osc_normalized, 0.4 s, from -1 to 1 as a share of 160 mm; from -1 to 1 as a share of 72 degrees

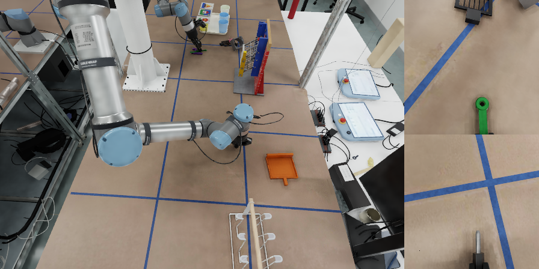R 555 -515 33, 6 16 -98, 98 -20 3, 12. L 316 293 25, 39 3 -92, 51 -84 19, 13. Camera 403 -1124 972, -2 58 -82, 100 6 1

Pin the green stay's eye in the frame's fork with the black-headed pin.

[0.002, 0.000, 0.023, 0.000, 0.000, 0.000, 1.00, -0.002, -0.003, 0.246, 0.000, 0.000, 0.000, 1.00]
